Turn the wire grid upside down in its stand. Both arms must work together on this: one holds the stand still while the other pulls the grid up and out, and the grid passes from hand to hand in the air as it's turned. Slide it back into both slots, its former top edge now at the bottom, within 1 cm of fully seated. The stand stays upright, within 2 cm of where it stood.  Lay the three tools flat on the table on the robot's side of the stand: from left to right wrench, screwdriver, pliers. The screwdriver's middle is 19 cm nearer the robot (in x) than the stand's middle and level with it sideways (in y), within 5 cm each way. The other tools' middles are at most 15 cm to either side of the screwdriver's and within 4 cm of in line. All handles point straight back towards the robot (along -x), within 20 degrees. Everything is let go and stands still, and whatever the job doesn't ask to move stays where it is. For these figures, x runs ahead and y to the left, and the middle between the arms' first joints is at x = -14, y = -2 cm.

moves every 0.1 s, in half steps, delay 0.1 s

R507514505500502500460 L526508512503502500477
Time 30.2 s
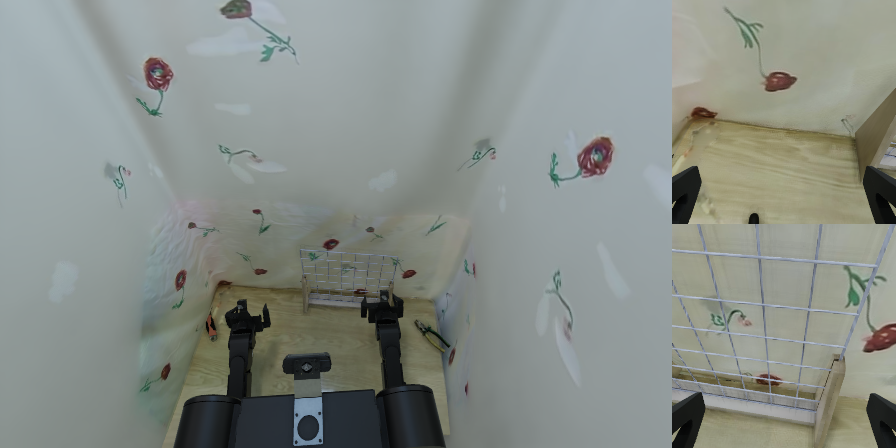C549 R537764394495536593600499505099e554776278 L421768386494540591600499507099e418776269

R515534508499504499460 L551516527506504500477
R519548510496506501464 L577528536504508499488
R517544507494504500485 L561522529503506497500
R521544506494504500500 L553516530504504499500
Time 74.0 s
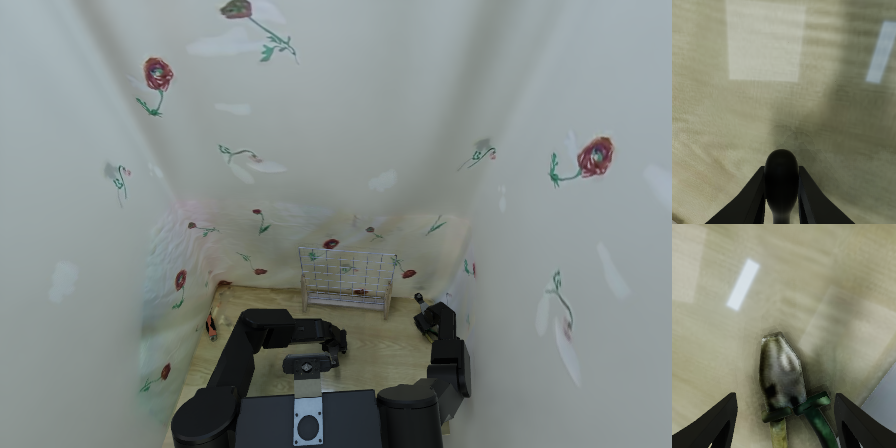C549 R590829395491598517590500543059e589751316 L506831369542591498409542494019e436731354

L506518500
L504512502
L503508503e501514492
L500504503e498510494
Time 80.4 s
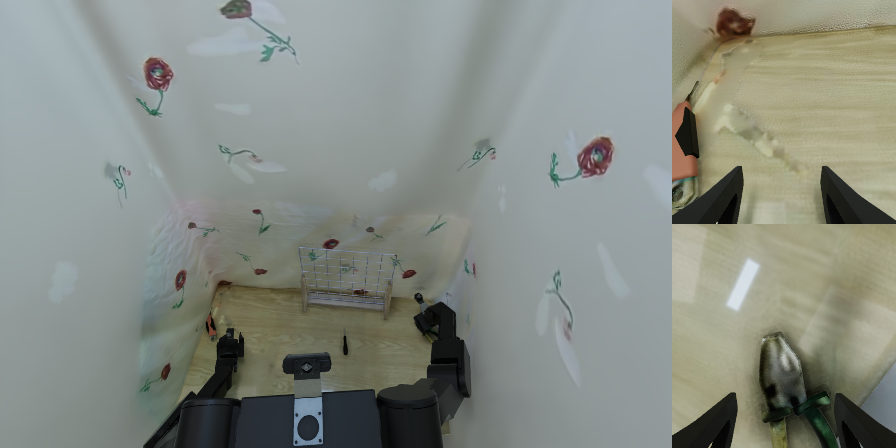C549 R590829395491598517590500543059e589751316 L388824384482546587598514513047e379757283

L459504502499480490500
L462504502499478487500
L456502504498478489500
L474500504499488493500
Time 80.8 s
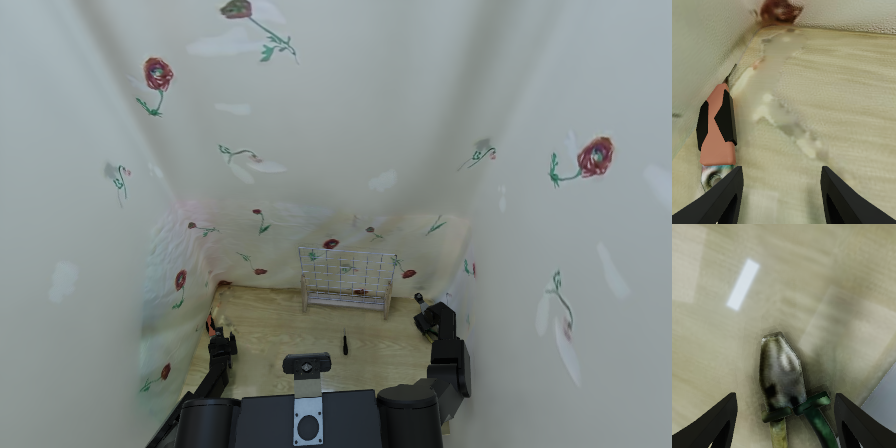C549 R590829395491598517590500543059e589751316 L379825383474549583596507526047e380758282

L481498509502490493500e511508501
L481498509501488492500e511510501
L478498509502486493500
L485500508500490494500
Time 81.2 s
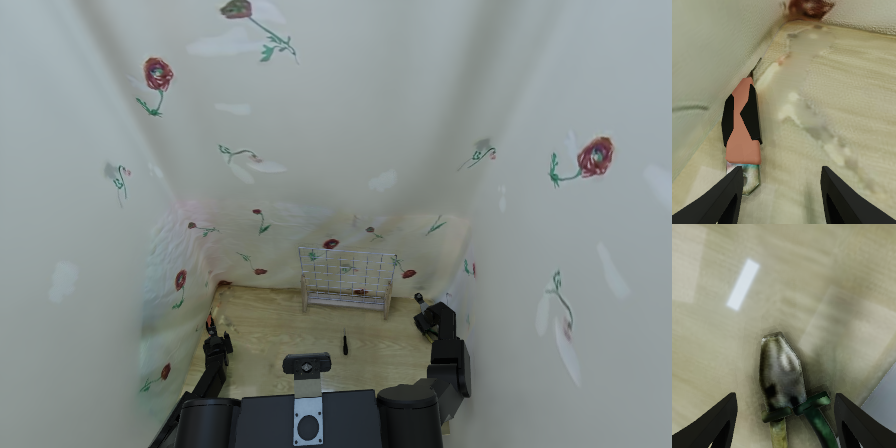C549 R590829395491598517590500543059e589751316 L375825383470550581594504533047e380758282

L487500506500492494500
L488498508500492494500
L487496509502492496500
L488494513503492495500
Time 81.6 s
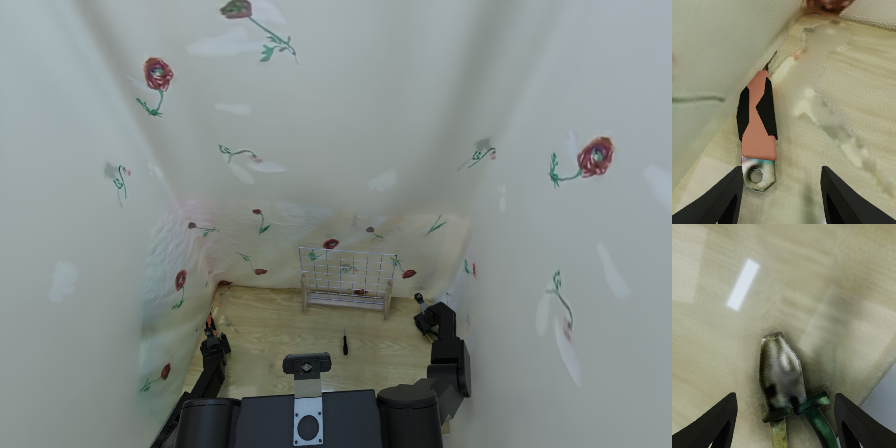C549 R590829395491598517590500543059e589751316 L372827382468552579593502537047e381758282

L493494514502494496500
L499490517
L505490517
L505490517
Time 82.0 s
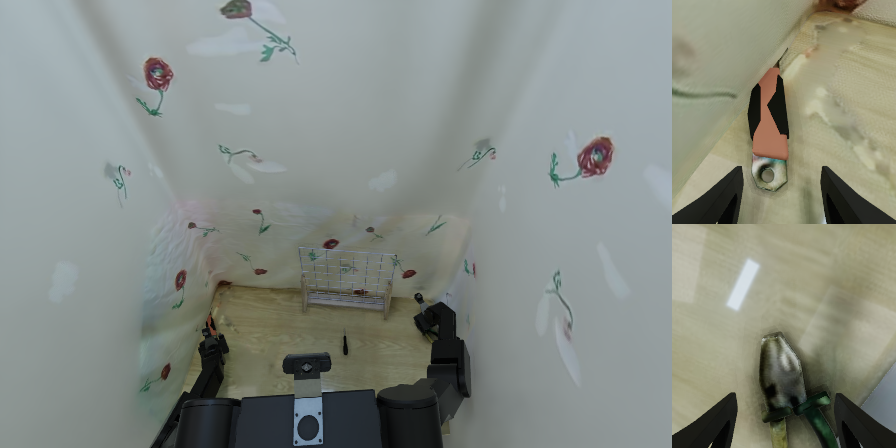C549 R590829395491598517590500543059e589751316 L370827382466553578592501539047e381759282

L505490517
L505490517
L503492513
L501496504
hold
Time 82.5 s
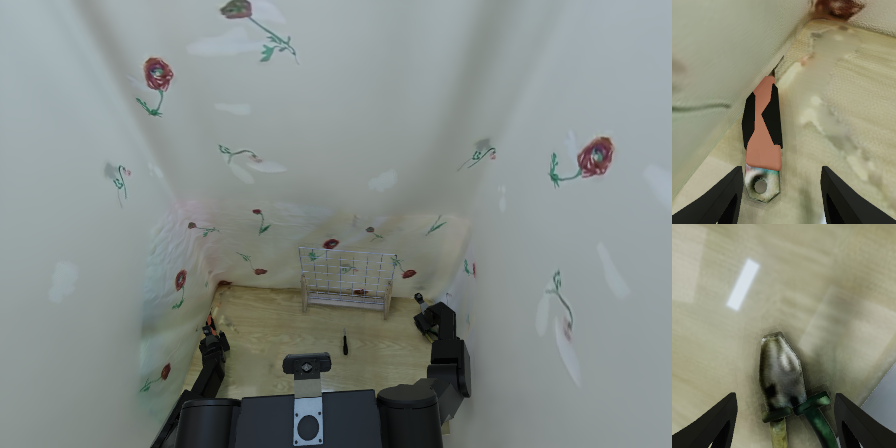C549 R590829395491598517590500543059e589751317 L370826384466552578592500539047e381759283

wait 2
R499514499500498500500 L487508512501494499500
R496526496500494500500 L472516520501490499500
R498524491 L474516515500490500500
R499522490 L475518508499492501500
